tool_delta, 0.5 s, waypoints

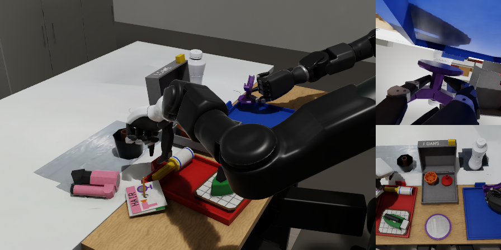R 192 521 1169, -90 28 34, -30 20 -93, 16, tips 21 73 204, 16 113 201, 3 68 134, -20 76 137, -43 84 138. L -72 513 789, -4 100 -6, -49 3 87, 34, tips 6 87 185, 10 141 182, 20 97 133, 42 104 129, 65 111 125. Camera 578, 0 48 88, 100 -1 0

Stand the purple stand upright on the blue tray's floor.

R506503496497496494489t500500500i500500500 L500500500500500500505t500500500i500499500
